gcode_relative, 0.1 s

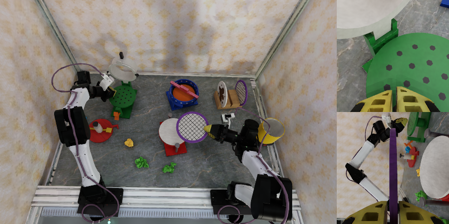R 265 -168 194, 32 94 -8, 14 -13 -98, 6. L 536 304 92, 50 -57 -65, -75 -67 0, 0. Camera -108 11 995, 50 -1 -87, 1 -100 2

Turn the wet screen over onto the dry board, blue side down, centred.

T1 G91 G1 X6.7 Y7.0 Z-19.3 A0.9 B2.9 C0.1 S0.0
